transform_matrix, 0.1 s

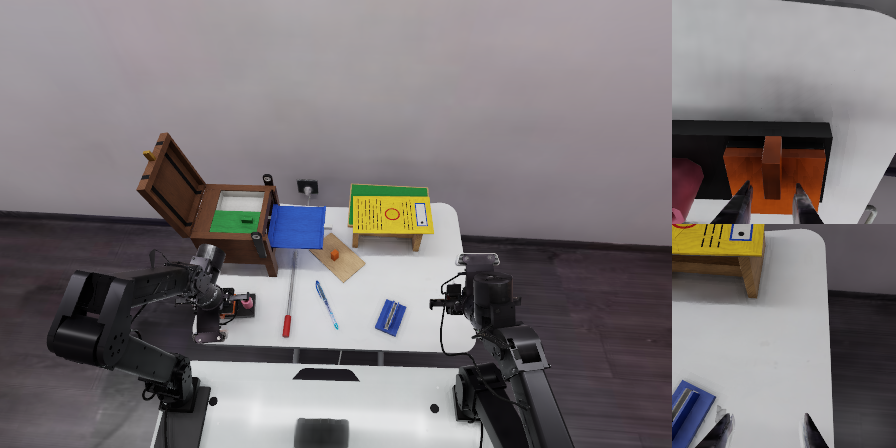R 201 -289 222, 74 2 -67, 4 -100 1, 33. L 218 273 50, 17 1 -99, -9 100 -1, 22. Camera -185 -49 1007, 57 4 -82, 3 -100 -2
right matrix: 0.672 0.037 0.740 0.201 0.034 -0.999 0.019 -0.289 0.740 0.012 -0.672 0.222; gripper: 0.033
left matrix: -0.981 -0.092 0.170 0.218 -0.091 0.996 0.010 0.273 -0.170 -0.006 -0.985 0.050; gripper: 0.022

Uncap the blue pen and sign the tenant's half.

right matrix: 0.658 0.044 0.752 0.202 0.031 -0.999 0.031 -0.265 0.753 0.003 -0.659 0.205; gripper: 0.034
left matrix: -0.984 -0.090 0.155 0.216 -0.089 0.996 0.013 0.273 -0.156 -0.001 -0.988 0.075
